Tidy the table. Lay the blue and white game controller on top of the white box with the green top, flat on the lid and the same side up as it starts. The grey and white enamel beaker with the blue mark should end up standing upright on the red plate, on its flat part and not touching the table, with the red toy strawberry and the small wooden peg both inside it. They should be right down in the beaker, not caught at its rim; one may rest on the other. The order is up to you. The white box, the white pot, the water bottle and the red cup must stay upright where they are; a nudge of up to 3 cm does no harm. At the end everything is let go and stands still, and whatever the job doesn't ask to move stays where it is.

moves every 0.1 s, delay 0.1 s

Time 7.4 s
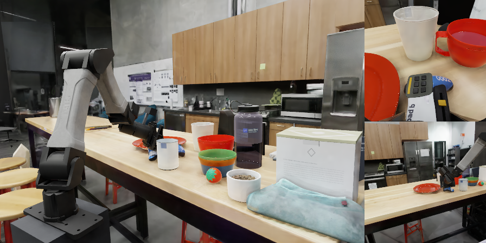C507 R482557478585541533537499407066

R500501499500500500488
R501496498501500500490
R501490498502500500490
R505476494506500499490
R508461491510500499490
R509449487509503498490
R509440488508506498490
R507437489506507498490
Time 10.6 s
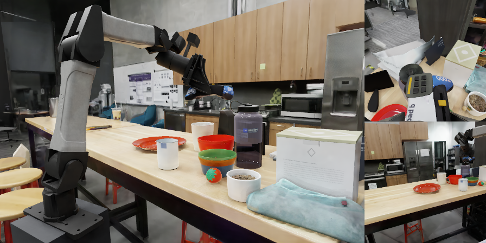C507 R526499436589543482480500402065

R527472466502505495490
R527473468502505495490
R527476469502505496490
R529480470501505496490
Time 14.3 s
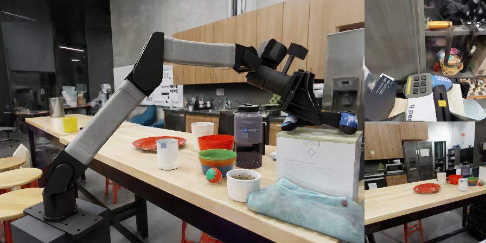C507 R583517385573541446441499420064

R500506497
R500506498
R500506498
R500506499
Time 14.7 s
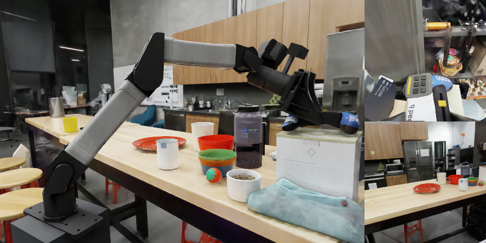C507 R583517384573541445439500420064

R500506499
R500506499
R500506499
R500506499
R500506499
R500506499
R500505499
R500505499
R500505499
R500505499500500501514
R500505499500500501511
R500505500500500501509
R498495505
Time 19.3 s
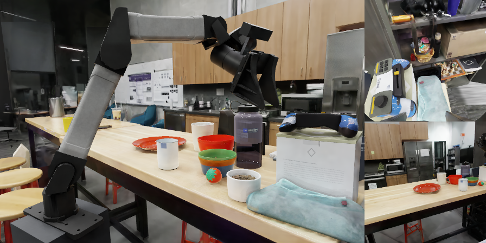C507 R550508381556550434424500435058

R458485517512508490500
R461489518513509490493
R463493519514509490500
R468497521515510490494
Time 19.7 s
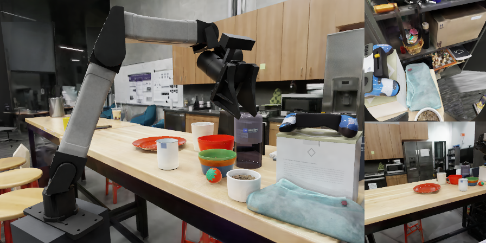C507 R537514384547555431418500443052

R471501523516511491500
R477507525516511492494
R482515527516511493500
R489523527515510495500
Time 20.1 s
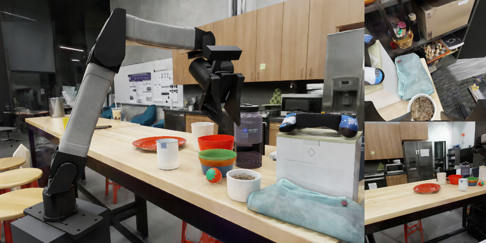C507 R529519387539559430411506455043

R494530527514509498500
R499532527513508500500
R503530528513508500500
R507524527512507499500
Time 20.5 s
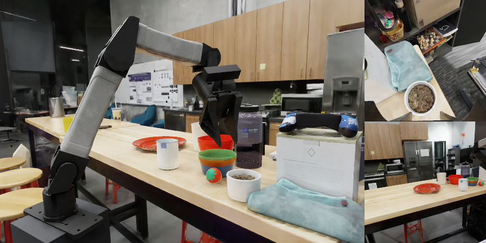C507 R529533391530565430406507467043

R511516526512506497500
R513506526511504495500
R511494523510502494500
R511491520509501494500
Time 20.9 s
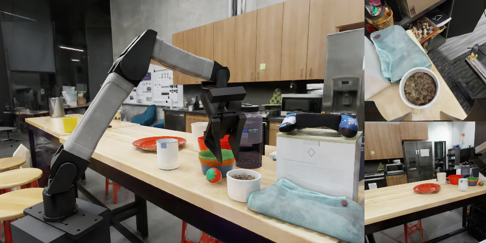C507 R530544394522570432404504474043

R511490519509501494500
R511492518508501495500
R511492516508501495500
R510491516507500495500
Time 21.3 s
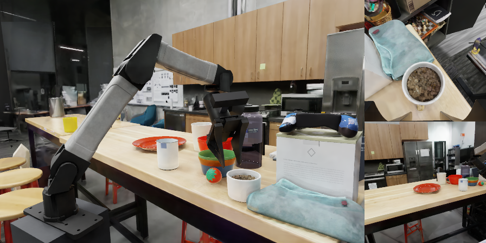C507 R532547396520571433403505477043

R510489516507500495500
R511489516507500495500
R510489516507500495500
R508487514506500495500
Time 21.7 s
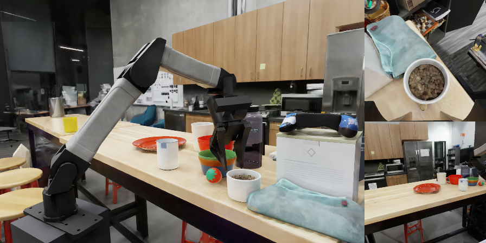C507 R534550397519572434403505478043

R506484514506499495500
R506482514506499494500
R506481514506499495500
R505481513506499495500
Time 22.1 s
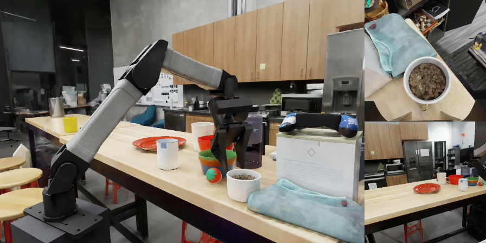C507 R534551397518573434402505479043

R506481513506498494500
R503484511504498496500
R501485509503498496500
R501485506503499496500
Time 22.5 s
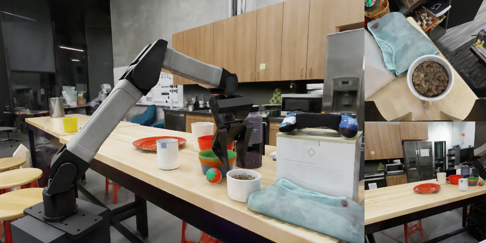C507 R536550399519574436402507480043

R500487504502499498500
R500489503
R500493503
R499497502
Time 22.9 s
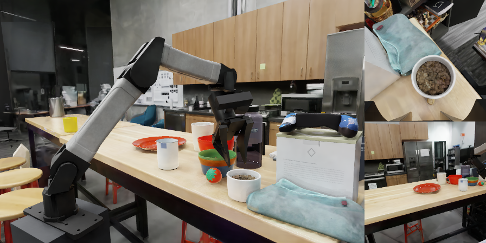C507 R536547400521575438403511480043

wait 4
R499505497499500501500
R499510496498501502500
R498518492497501505500
R498525489496502506500
R497530488496502507500
R496534488495502509500
R496537487495502509500
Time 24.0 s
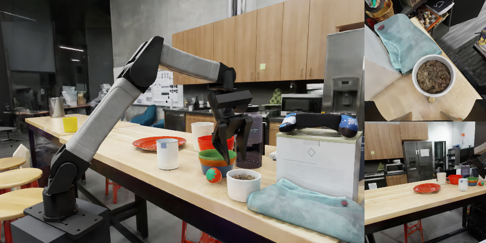C507 R536547400522575438403511480043

R496538486494502510500
R496536486495502509500
R496535486495502509500
R496535487495502509500
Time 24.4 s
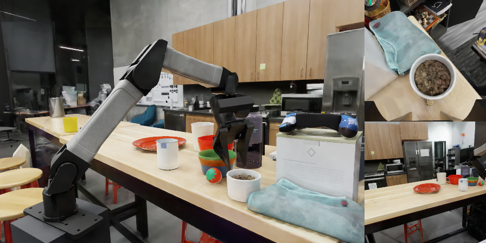C507 R536550399519575437402508480043

R496536487495502509500
R496533488495502508500
R497530489496502507500
R497529490496502507500
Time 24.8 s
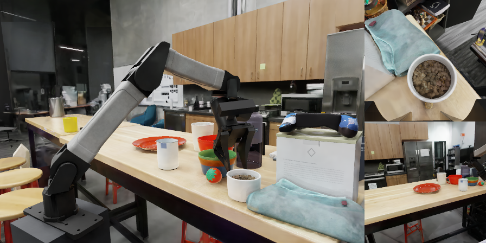C507 R536552398517575436402506481043

R496529490496502507500
R497529490496502507500
R497529490496502507500
R496528491496501507500
R495526493496501507500
R493523496496500506500
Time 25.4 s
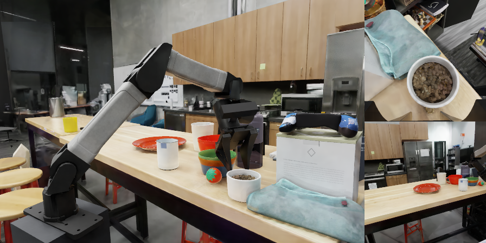C507 R537554396515575435402505483043

R493519498496499505500
R493513499497499504500
R498497502
R500493503
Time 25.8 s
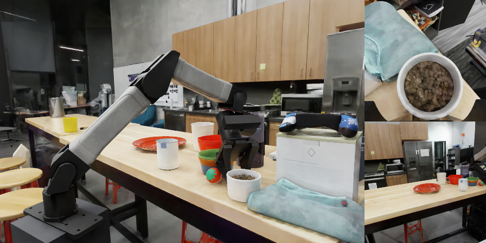C507 R536561394510573432401499484043

R500493503
R500494503
R500494503
R500494503
R500494503
R500494503
R500494503
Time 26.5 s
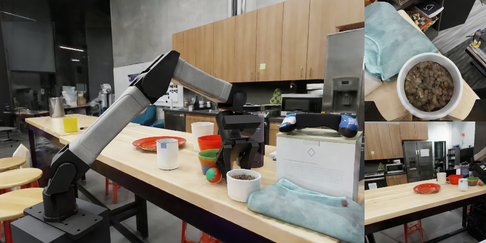C507 R536561394510573432401499483043

R501494503
R501494503
R501495503
R502495502501500499460
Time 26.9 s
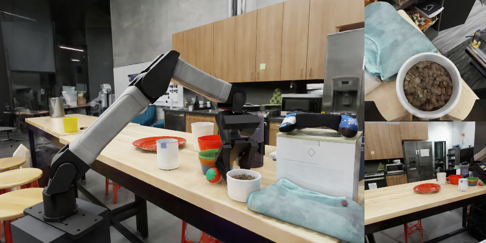C507 R535561394510573432401498483043

R502495501501500499460
R503495499501500498472
R503495499500500498491
R502495498500500499491
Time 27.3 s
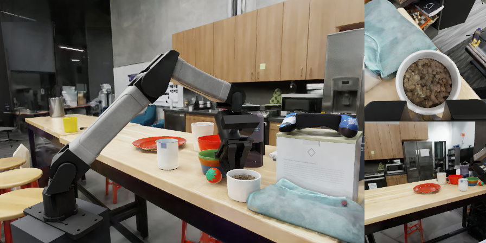C507 R535561395511573433402498483010

R502497498500500499491
R501494500
R500489502501499498491
R498480504502499495491
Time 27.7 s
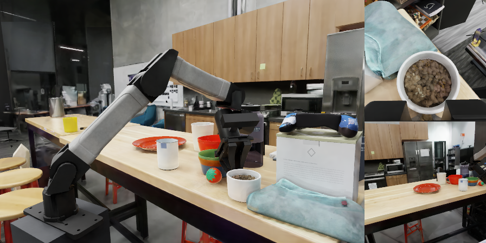C507 R535560395511573433402499483010

R496473505503498494491
R494469506503497494491
R493470506503497494491
R492473504502498495491
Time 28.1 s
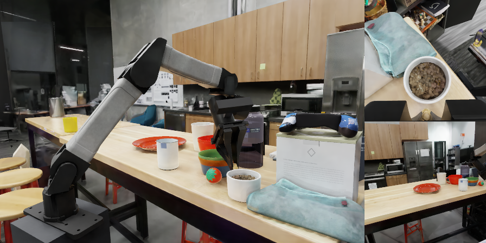C507 R534549398519575436402508480010

R491475503502498495491
R489474505501491498491
R487472506500485500491
R487471508500479501491
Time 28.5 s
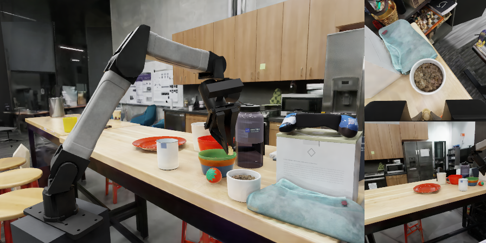C507 R531538401528576441404516475010

R485472509499475503491
R481476510498473505491
R478481513497472506491
R475487516496472507491
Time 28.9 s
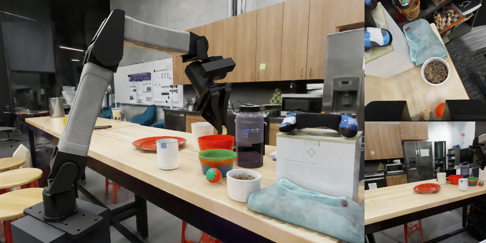C507 R527524405544576452414520453010

R473490518496472506491
R472494520497472506491
R470495521497472506491
R470499522497472506491
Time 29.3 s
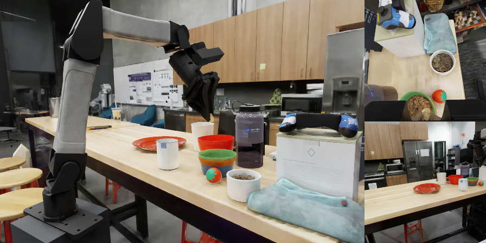C507 R519517412556576467431520430010

R470503524497472505491
R469508524497473505491
R468511524497473505491
R469513524497473505491
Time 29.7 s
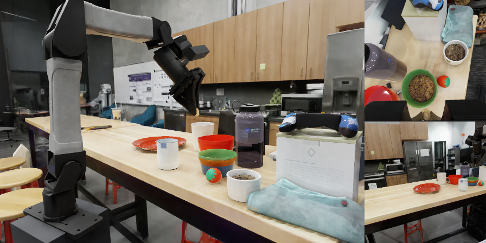C507 R509514421562577485455520413010

R469514525497473504491
R468517525497473504491
R467519525497473504491
R469520523497475504491
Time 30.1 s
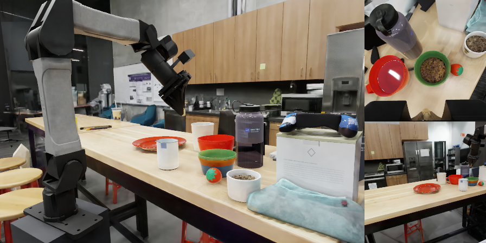C507 R499515431564577505481521404010

R473520520497478504491
R478518516497481504491
R486516509497488503491
R489515507497490503491
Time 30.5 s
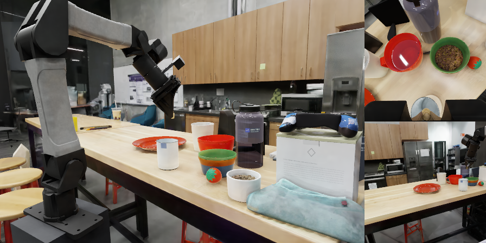C507 R490518438560578519503522402010

R490514507497491502491
R490514508497491502491
R491514507497492502491
R492514505497494502491
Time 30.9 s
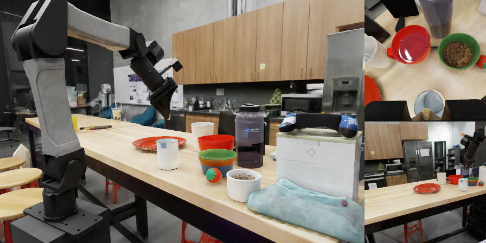C507 R487519441558578525513522403010

R493514504497494502491
R493513505498494502491
R494513505498494502491
R495512503498496502491
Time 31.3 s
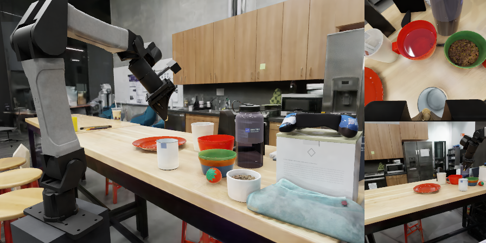C507 R485520443556578529519522404010

R497512501497498502491
R499511500497499502491
R500511499497500502491
R500511499497500502491
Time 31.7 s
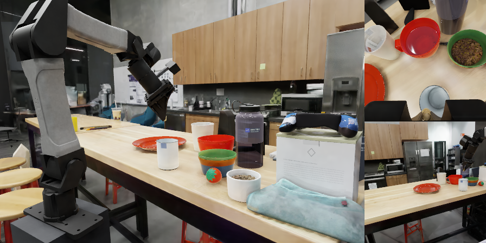C507 R484520443555578530521522405010

R500511499497500502491
R500510499497500502491
R501509500
R501508500
R501508500
R501506500
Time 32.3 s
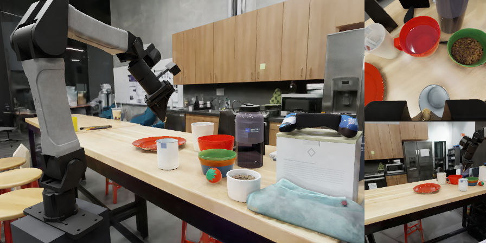C507 R484521443554579530521521405010

R501504499
hold
hold
hold
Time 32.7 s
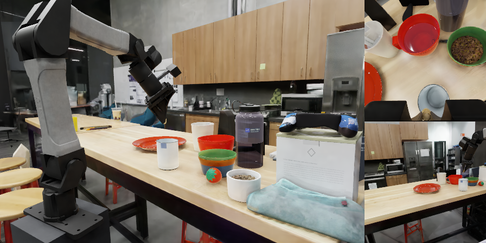C507 R484523443554579529521520404010

R502506500499501501491
R504511500497501502491
R508521501494502504491
R512527501493503505491
R513531501492504505491
R512529501492503505491
